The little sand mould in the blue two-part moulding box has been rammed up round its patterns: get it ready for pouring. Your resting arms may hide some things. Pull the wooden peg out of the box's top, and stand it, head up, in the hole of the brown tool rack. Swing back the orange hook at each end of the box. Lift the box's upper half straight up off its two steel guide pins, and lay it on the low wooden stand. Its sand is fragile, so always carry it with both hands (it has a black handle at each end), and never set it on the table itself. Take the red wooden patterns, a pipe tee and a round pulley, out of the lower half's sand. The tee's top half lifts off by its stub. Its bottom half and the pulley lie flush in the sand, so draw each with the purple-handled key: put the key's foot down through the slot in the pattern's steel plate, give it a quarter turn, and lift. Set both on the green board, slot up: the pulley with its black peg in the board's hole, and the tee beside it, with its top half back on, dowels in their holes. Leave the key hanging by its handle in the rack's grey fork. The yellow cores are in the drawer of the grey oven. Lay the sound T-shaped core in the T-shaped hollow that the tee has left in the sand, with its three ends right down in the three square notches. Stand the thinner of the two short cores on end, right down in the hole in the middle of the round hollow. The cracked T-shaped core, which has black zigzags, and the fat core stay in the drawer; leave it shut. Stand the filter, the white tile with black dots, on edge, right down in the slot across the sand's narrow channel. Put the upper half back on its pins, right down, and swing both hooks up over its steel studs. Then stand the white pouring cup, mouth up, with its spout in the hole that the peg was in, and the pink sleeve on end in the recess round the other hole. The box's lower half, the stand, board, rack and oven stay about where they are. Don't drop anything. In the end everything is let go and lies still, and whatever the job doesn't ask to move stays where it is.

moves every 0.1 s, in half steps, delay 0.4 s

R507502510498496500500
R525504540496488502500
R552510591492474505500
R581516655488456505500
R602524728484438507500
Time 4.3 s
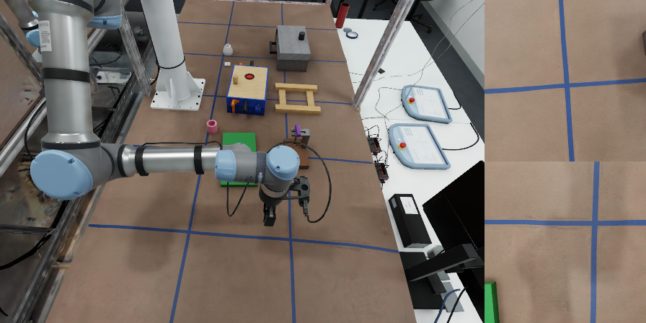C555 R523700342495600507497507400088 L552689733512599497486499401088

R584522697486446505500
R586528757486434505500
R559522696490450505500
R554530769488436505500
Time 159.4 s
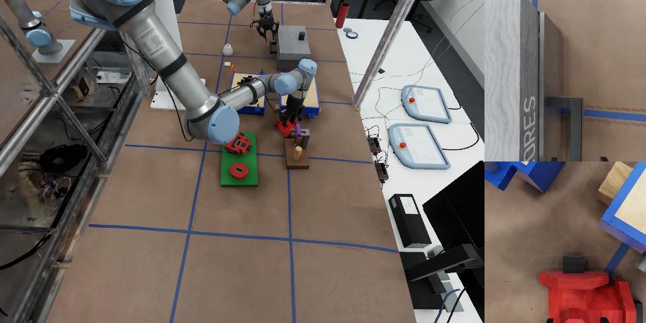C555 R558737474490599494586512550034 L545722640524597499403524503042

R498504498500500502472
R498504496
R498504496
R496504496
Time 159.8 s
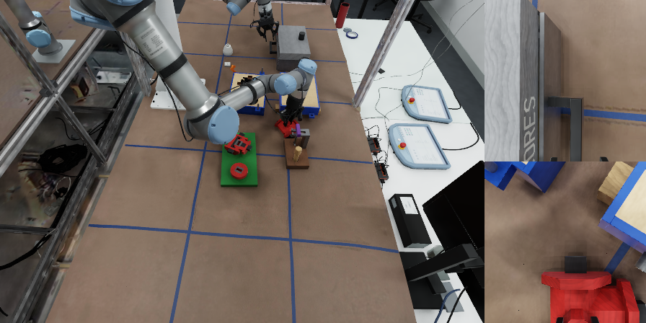C555 R558737474490599494586512550029 L545722640524597499403524503042

R496504496
R498496496
R496488496
R498476496
R498464498
R502456500
R502456500
R502466500
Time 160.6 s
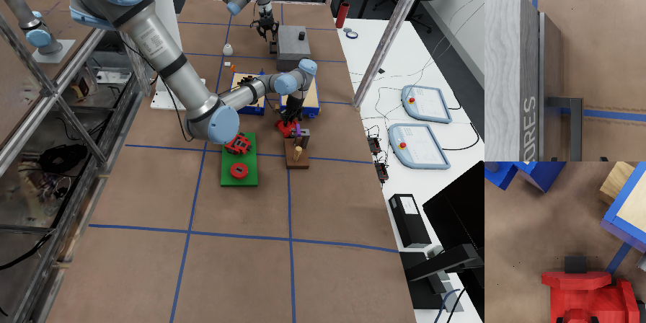C555 R558737474489599494586513550029 L545722640524597499403524503042

R502476500
R502484500
R502490500
R502494500
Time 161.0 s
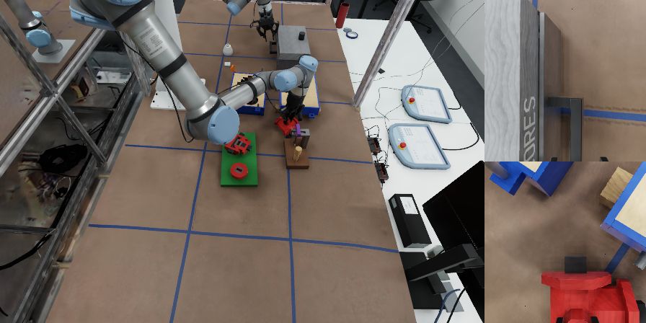C555 R558732474489599494586513550029 L545722640524597499403524503042

hold
hold
hold
hold
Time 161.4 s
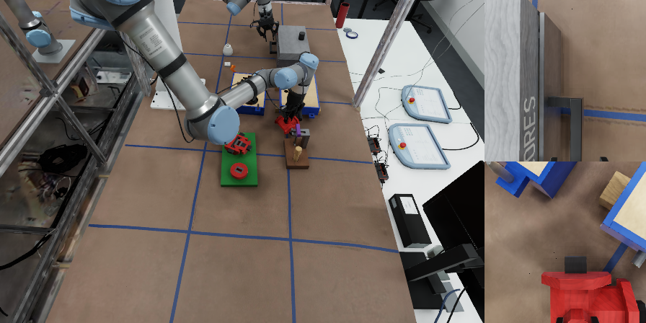C555 R558730474489599494586513550029 L545722640524597499403524503042

hold
R494502496498504498490
R477502488498512498490
R450498473496524496490
R417494458496536494490
R388486443493548492490
R363476431493558490490
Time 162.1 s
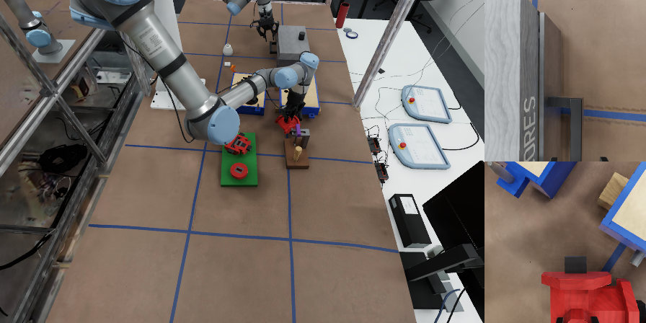C555 R558730474489599494586512549029 L545722640524597499403524503042

R344464422493566490490
R334454419493570490490
R334444421495568490490
R345440426495564492490
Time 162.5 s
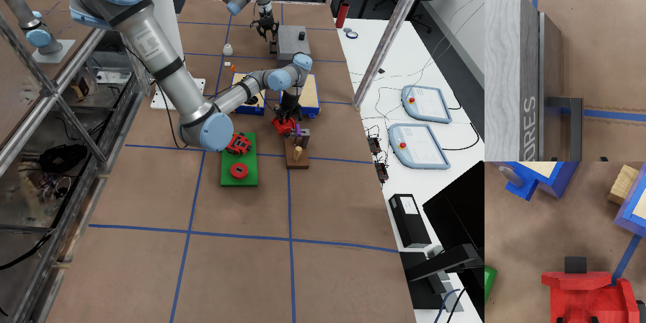C555 R548729468491599494593511535029 L545722640524597499403524503042

R366442439497554492490
R397452453498542494490
R432468471498528496490
R459480483498516498490
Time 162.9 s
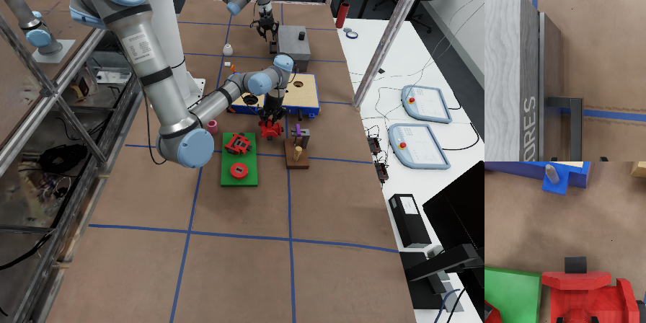C555 R529723459493600494600507507029 L545722640524597499403524503042

R477490492498508500490
R488496495
R494498496
R496500498
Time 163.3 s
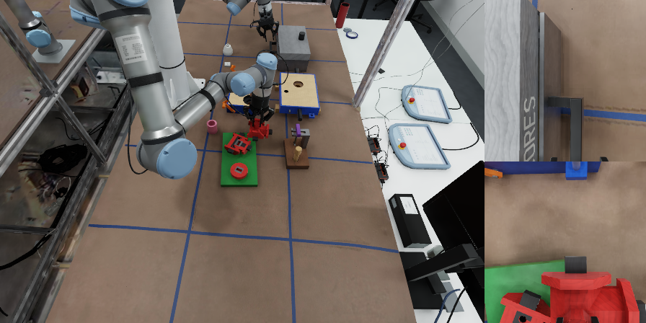C555 R517718454495600494599505490029 L545722640524597499403524503042

hold
hold
R490504495502504498490
R469508480502516496490
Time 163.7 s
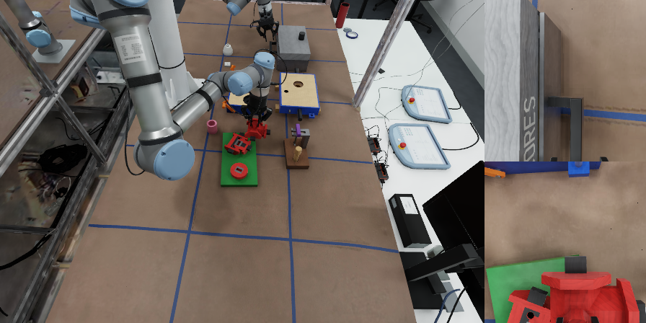C555 R516717453495600493599505489029 L545722640524597499403524503042

R439510464505530492490
R410508448507546489490
R390502439509556487490
R388494439509556489490
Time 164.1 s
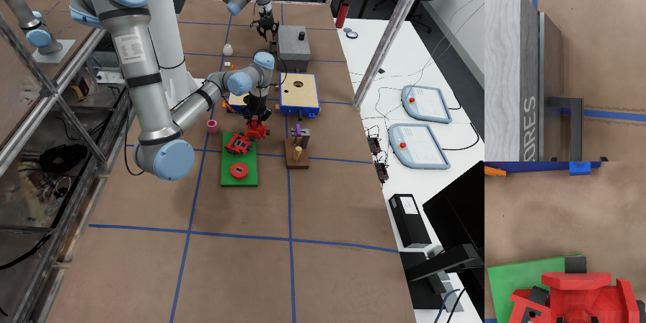C555 R515717453495600494599505487029 L545722640524597499403524503042

R405488452509548491490
R434488468508534493490
R461492483506520496490
R479494491502510498490
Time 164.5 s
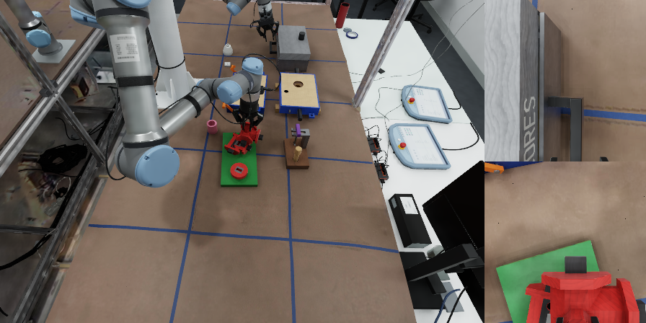C555 R504718446498600497595501469029 L545722640524597499403524503042

R492498497
hold
hold
hold
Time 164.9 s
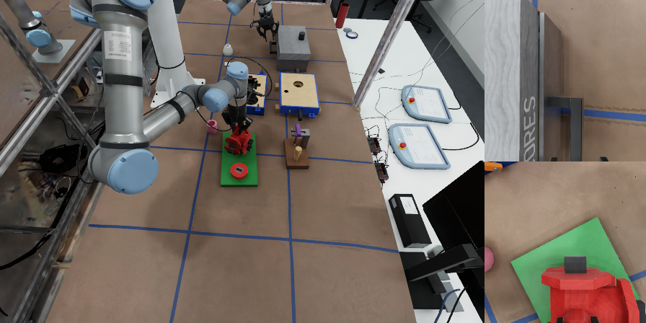C555 R496717442500600500590500456029 L545722640524597499403524503042

hold
R500504500
R500510500
R500514500
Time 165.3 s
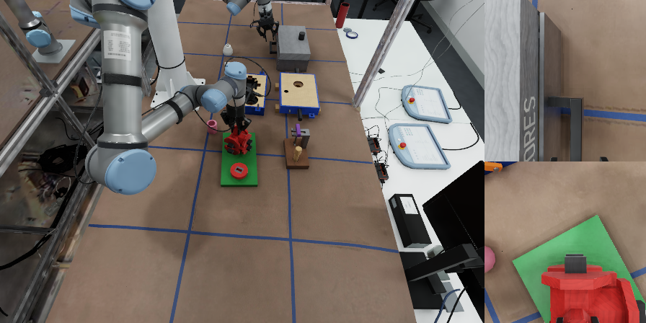C555 R496717442501600500590499455029 L545722640524597499403524503042

R500514498
R500514498
R500514498
R500514498
R500514498
R500512498
R500510498
